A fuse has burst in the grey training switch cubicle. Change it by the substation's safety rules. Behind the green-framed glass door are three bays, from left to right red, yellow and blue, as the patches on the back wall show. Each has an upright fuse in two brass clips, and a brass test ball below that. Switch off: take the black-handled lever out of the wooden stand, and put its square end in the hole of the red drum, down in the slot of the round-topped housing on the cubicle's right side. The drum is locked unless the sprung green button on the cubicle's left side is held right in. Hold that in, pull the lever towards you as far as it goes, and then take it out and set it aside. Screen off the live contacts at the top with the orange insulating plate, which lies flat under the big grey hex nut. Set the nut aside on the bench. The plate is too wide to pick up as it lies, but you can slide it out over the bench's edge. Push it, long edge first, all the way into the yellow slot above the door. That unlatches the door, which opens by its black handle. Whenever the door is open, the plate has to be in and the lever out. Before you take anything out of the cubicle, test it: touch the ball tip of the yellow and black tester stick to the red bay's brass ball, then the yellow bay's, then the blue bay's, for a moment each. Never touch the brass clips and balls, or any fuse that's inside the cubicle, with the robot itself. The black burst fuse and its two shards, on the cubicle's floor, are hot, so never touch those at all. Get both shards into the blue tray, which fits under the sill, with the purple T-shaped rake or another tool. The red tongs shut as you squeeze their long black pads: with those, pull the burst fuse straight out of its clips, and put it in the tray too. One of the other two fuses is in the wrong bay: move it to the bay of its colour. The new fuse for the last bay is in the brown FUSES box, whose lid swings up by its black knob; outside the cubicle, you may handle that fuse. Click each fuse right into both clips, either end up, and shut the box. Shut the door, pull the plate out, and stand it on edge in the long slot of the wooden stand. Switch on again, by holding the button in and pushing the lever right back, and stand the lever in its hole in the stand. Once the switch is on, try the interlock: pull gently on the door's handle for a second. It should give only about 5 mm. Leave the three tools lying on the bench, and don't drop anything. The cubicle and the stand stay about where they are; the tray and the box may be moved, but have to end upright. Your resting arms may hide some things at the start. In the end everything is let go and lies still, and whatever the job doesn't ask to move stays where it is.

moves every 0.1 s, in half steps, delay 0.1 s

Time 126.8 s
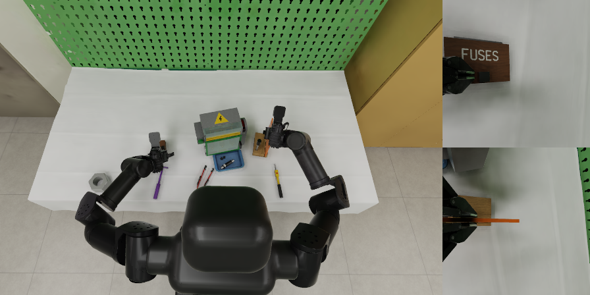C565 R567777401510585552598500482006e599730300 L424808387494581558599500511000e391734286

R499514499
R499516499500498500494
R497518497
R497518497
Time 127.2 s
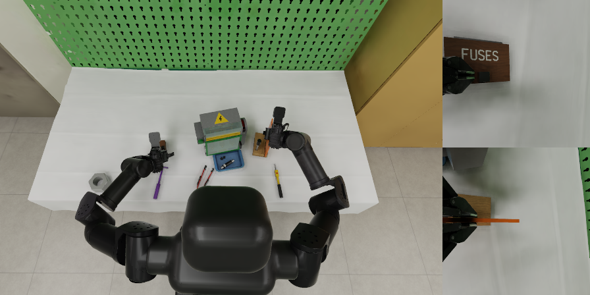C565 R567779401510585552598499482006e599730300 L424808387494581558599500511000e391734286

R499518499
R499518499
R499520496
R499520496
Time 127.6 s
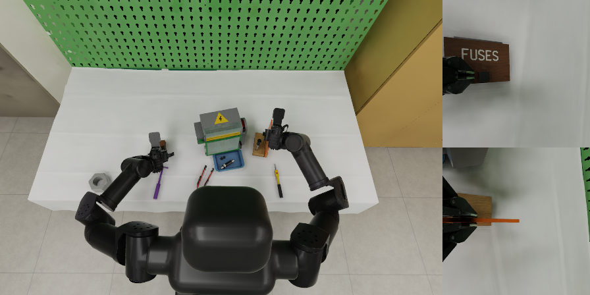C565 R567781401510584553598500482006e598731300 L424808387494581558599500511000e391734286

R497518497
R499518499
R499518499
R497518497
